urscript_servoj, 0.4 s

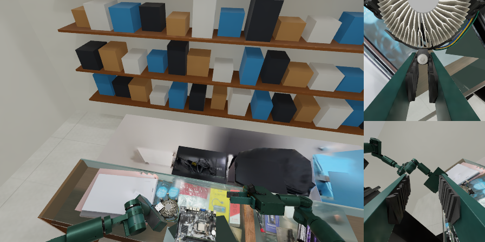R joints -96 76 103 -56 109 99 -83, 344 -201 268, 2 100 9, 75 5 -66, 35. L joints 66 96 -34 -58 -12 61 -21, 347 106 42, 18 -20 -96, -72 -69 1, 12. Torso joints 152. Base. Camera 59 -2 948, 73 -1 -69, -1 -100 0
servoj([-1.6712, 1.3345, 1.8049, -0.9791, 1.9073, 1.7264, -1.4472]) # right
rq_move(143) # right
servoj([1.1571, 1.6751, -0.5995, -1.0063, -0.2052, 1.0662, -0.3752]) # left
rq_move(218) # left
set_torso([0.152])
set_base([0.000, 0.000, 0.0000])

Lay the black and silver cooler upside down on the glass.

rq_move(144) # right
servoj([1.1544, 1.6752, -0.5964, -1.0009, -0.2051, 1.0705, -0.3799]) # left
rq_move(172) # left
set_base([0.000, 0.000, -0.0002])
